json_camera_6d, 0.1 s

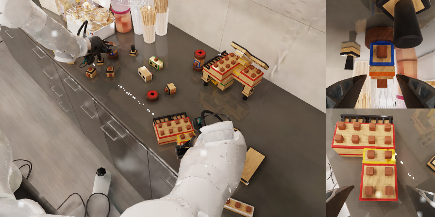R 98 125 833, -12 16 98, 97 -20 15, 74. L -236 -293 1187, 49 -24 84, -83 -43 36, 43. Camera 807, 0 -63 -78
{"right": {"position": [0.098, 0.125, 0.833], "rotation": [-0.217, -0.967, 0.136, 0.969, -0.196, 0.149], "gripper": 0.074}, "left": {"position": [-0.236, -0.293, 1.187], "rotation": [-0.275, 0.868, 0.413, -0.829, -0.432, 0.357], "gripper": 0.043}}

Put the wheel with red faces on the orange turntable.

{"right": {"position": [0.098, 0.125, 0.833], "rotation": [-0.217, -0.967, 0.135, 0.969, -0.196, 0.149], "gripper": 0.075}, "left": {"position": [-0.246, -0.294, 1.165], "rotation": [-0.274, 0.868, 0.413, -0.829, -0.431, 0.356], "gripper": 0.045}}
